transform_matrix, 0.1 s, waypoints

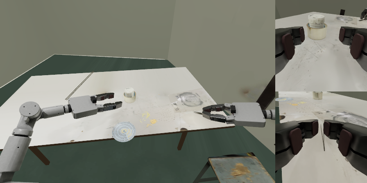R 642 -419 28, 39 85 -35, 91 -42 -1, 24. L 723 150 70, 55 -79 -26, -82 -57 0, 102. Base. Camera 59 2 659, 79 0 -62, 0 -100 -1
right matrix: 0.156 0.910 0.385 0.642 0.311 -0.415 0.855 -0.419 0.938 -0.013 -0.348 0.028; gripper: 0.024
left matrix: 0.145 -0.823 0.550 0.723 -0.216 -0.569 -0.794 0.150 0.965 -0.004 -0.261 0.070; gripper: 0.102
base: 0.000 0.000 0.000

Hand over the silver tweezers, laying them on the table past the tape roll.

right matrix: 0.156 0.910 0.385 0.643 0.313 -0.415 0.854 -0.421 0.937 -0.013 -0.350 0.025; gripper: 0.032
left matrix: 0.136 -0.821 0.555 0.723 -0.215 -0.571 -0.792 0.150 0.967 -0.011 -0.254 0.070
